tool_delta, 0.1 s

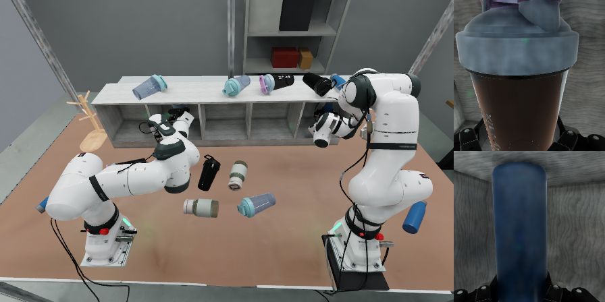R 623 779 1157, 38 1 92, -92 3 38, 52. L -306 829 1176, -16 28 95, 99 1 16, 77. Camera 967, -1 70 71, 100 1 0

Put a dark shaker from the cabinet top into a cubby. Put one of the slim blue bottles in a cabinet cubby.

R506504504498499502459 L490502504499504499460
